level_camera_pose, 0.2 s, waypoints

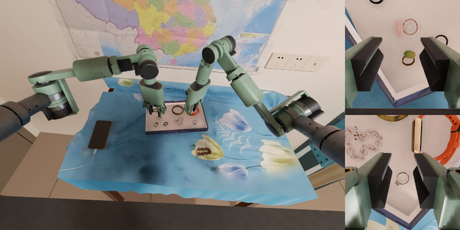R 104 616 511, -6 99 13, 75 -4 66, 21. L -69 626 498, 4 100 6, 93 -1 -38, 37. Base. Head 0 52. Camera 690, 2 79 61, 100 -2 0
R526654378494599513575496566021 L483657375504600506593499462037 B500500500 E500500

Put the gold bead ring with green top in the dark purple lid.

R527655352495599510573497568031 L467654363503600506593499464038
